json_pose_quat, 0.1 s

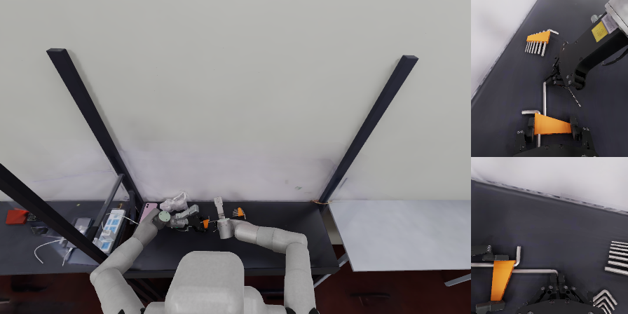R 512 25 13, 56 14 -82, 25 -97 1, 4. L 493 113 16, 21 -79 -57, -97 -26 0, 56. Camera -62 -34 1151, 70 -2 -72, 0 -100 3
{"right": {"position": [0.512, 0.025, 0.013], "rotation": [0.033, -0.946, -0.122, -0.300], "gripper": 0.004}, "left": {"position": [0.493, 0.113, 0.016], "rotation": [0.283, 0.704, -0.539, 0.367], "gripper": 0.056}}

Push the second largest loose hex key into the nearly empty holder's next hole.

{"right": {"position": [0.512, 0.022, 0.017], "rotation": [0.040, -0.946, -0.125, -0.298], "gripper": 0.000}, "left": {"gripper": 0.042}}
